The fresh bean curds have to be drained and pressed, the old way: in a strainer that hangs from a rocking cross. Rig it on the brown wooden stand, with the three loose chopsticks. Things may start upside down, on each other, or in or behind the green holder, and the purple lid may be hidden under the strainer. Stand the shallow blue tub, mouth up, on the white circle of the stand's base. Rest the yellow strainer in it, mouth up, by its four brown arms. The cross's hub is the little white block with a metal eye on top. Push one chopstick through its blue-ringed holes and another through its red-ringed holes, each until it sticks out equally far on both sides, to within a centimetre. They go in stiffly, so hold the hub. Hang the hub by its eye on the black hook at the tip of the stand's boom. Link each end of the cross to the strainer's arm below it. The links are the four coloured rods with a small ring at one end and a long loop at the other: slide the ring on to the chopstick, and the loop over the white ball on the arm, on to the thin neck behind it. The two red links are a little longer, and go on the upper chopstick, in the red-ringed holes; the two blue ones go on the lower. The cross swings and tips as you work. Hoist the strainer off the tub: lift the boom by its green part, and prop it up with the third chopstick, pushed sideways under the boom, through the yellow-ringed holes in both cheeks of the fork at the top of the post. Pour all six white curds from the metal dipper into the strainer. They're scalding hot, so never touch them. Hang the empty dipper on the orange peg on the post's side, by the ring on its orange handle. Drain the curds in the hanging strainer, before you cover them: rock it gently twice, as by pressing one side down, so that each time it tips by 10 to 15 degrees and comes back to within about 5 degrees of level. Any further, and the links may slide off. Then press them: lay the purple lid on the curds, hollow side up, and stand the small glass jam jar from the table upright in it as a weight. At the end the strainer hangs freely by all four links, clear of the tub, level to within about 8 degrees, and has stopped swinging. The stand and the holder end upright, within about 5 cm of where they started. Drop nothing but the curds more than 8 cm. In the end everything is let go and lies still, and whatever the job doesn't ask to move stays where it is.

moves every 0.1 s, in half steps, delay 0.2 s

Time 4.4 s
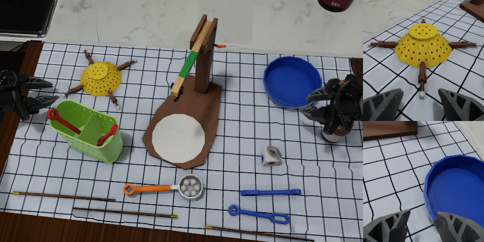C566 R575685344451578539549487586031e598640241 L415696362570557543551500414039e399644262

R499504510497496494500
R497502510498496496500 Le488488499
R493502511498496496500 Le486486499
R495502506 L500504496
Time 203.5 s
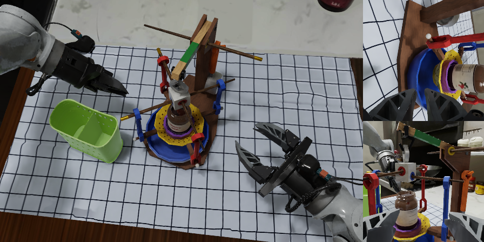C566 R531657314429500570570501571054e614610215 L466675347576564488559425469009e410582295

done
